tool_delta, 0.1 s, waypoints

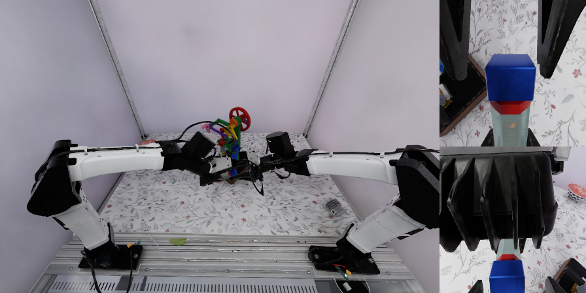R 56 465 412, -92 39 4, -6 -26 96, 51. L -5 493 409, 58 77 26, 9 26 -96, 24. Camera 666, -1 64 77, 100 2 0

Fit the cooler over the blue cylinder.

R503494476502500498501 L499499499501500501476
